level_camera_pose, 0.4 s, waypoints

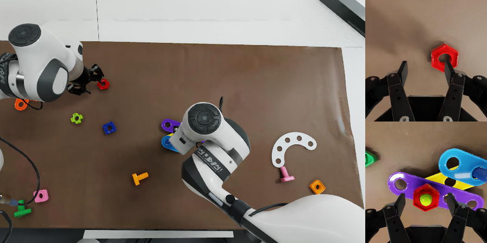R 53 707 67, 1 100 0, -100 1 0, 74. L -350 720 258, 0 100 0, 74 0 67, 59. Camera 760, 2 99 15, 100 -2 0
R513677267501600500400501500074 L412680314500600500574500567059

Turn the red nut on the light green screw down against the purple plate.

R513677267501600500400501500033 L413680314500600500574500567059
